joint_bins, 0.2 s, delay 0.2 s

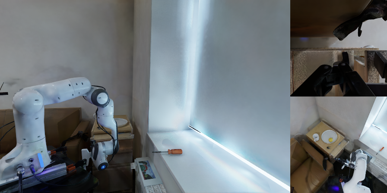R joints -12 75 5 -110 99 92 -98, 458 219 -26, 34 94 4, -1 -4 100, 44. Camera -204 -844 553, 79 59 -13, 60 -80 2

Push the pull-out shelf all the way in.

131 128 131 131 132 132 130 127
